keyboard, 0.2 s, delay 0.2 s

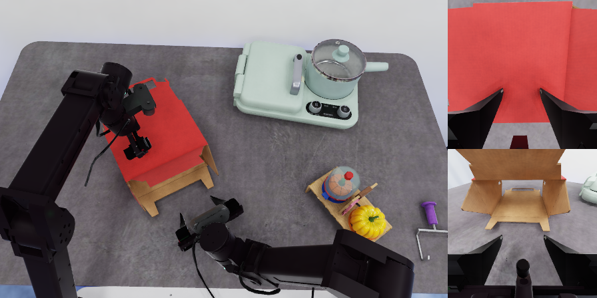R -40 796 261, -47 47 75, 85 1 53, 86. L -190 714 409, 20 97 11, 48 0 -88, 70. Camera 850, 3 88 48, 100 -3 0

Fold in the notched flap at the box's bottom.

R> d1 f4
